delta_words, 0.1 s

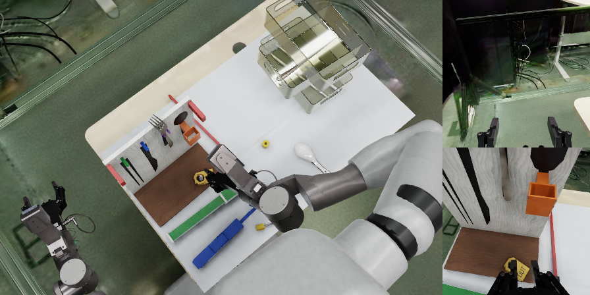R -23 1042 280, -58 64 50, 65 -1 76, 20. L -463 1087 224, -51 27 81, 85 3 53, 70. Camera 1206, 0 95 31, 100 0 0

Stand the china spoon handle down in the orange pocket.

R right 17 down 9 away 7 tipnear 3 cw 1 tipright 3 open 1
